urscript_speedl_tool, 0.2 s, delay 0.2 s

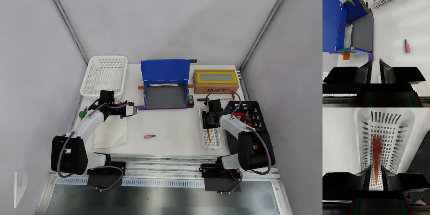R 275 938 424, -4 91 41, 100 0 9, 30. L -148 823 465, 84 48 25, 4 41 -91, 20. Camera 960, 0 86 51, 100 0 0

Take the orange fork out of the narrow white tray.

speedl(in_tool([-0.004, -0.002, -0.003, -0.01, -0.01, 0.00]), a=5) # right
rq_move(167) # right
speedl(in_tool([0.000, 0.000, 0.000, 0.00, 0.00, 0.00]), a=5) # left
rq_move(194) # left
